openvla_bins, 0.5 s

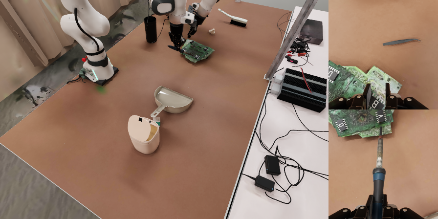R 79 -378 1140, 7 58 81, 59 63 -50, 19. L 188 -557 1391, -38 53 75, 10 -79 61, 26. Camera 859, -2 -61 -79

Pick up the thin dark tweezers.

128 128 128 127 128 129 1 92 123 141 131 201 223 75
